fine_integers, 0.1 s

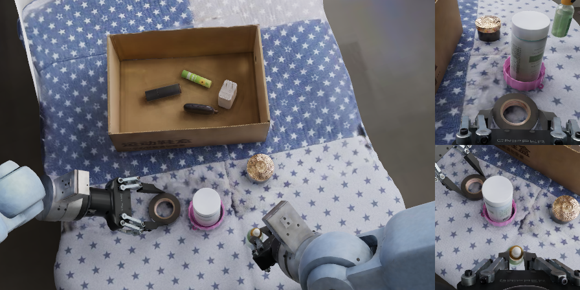R 344 -98 107, 37 20 -91, 50 -87 1, 19. L 441 58 17, -7 -74 -67, -100 9 0, 61. Camera 171 5 1118, 32 -6 -94, -19 -98 0
34356,-9812,10650,-28727,-7638,-6329,1907,44138,5792,1694,16384,-17868,7276,6071

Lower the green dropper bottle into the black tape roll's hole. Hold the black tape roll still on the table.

34457,-9830,11337,-28707,-7644,-6386,808,44146,5812,1694,16384,-17865,7280,4918
